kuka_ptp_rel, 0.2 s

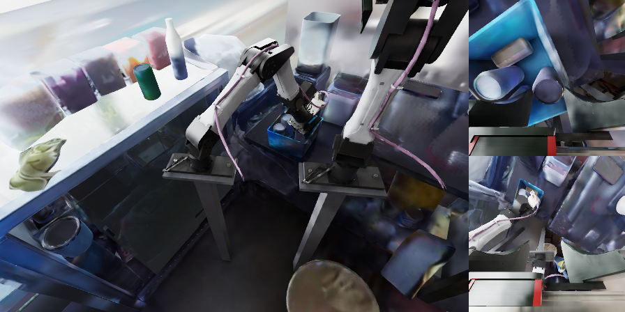R joints -12 85 111 -87 -5 -10, 274 -259 586, 49 -2 -87, -1 -100 1, 70. L joints -41 149 85 6 7 8, 372 -140 112, 32 -44 -84, -79 -62 2, 64. Camera -423 -3 818, 65 16 -74, 16 -98 -7

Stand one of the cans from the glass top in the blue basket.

R: GRIP(70.1)
L: PTP_REL {A1 -0.04, A2 0.03, A3 -0.17, A4 0.03, A5 0.00, A6 -0.09}
L: GRIP(22.2)
